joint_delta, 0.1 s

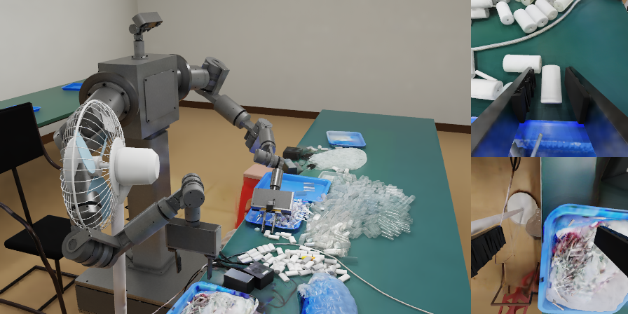R joints 126 -37 -100 -99 53 127 -63, 407 -532 83, 0 -1 -100, 100 3 0, 96. L joints 29 85 0 -52 -88 33 31, 519 -93 19, 6 -74 -67, -100 -8 0, 30. Camera 936 -1617 900, -32 88 -34, 94 34 0

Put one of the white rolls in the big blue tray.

R500500500500500500500499 L502500500501500498501478
